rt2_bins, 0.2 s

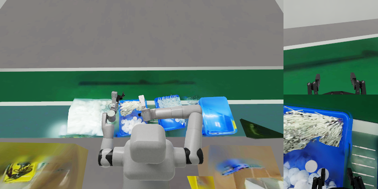R 371 23 92, 38 8 -92, 20 -98 0, 50. L 563 237 116, 96 -13 -26, -14 -99 -3, 70. Camera -87 36 1318, 46 0 -89, -2 -100 -1

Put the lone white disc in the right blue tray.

0 120 148 124 128 128 124 77 128 128 128 128 128 128 0
